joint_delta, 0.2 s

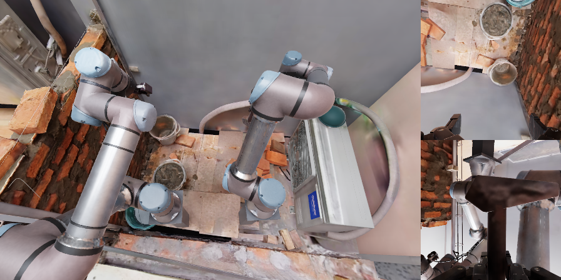R joints 62 -62 87 -20 -75 177, 354 -200 903, -73 68 9, -68 -73 -5, 23. L joints 72 -126 112 -102 -82 -16, 375 297 1016, 46 0 -89, 0 100 0, 88. Camera -186 2 1619, 48 0 -88, -3 -100 -2

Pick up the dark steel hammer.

R519512488531519492477
